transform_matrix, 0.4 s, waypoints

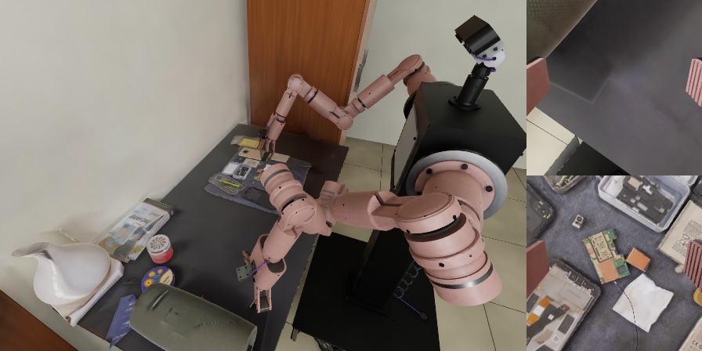R 546 -127 120, 34 21 -92, 56 -82 3, 81. L 335 451 130, 30 3 -95, 62 -77 17, 81. Camera 178 738 759, 30 -72 -63, -92 -38 0
right matrix: 0.750 0.565 0.344 0.546 0.526 -0.825 0.206 -0.127 0.400 0.027 -0.916 0.120; gripper: 0.081
left matrix: 0.729 0.616 0.299 0.335 0.639 -0.769 0.026 0.451 0.246 0.172 -0.954 0.130; gripper: 0.081

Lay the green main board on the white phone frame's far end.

right matrix: 0.624 0.747 0.231 0.566 0.710 -0.665 0.232 -0.107 0.327 0.019 -0.945 0.059
left matrix: 0.728 0.616 0.300 0.335 0.639 -0.769 0.027 0.451 0.247 0.172 -0.954 0.130
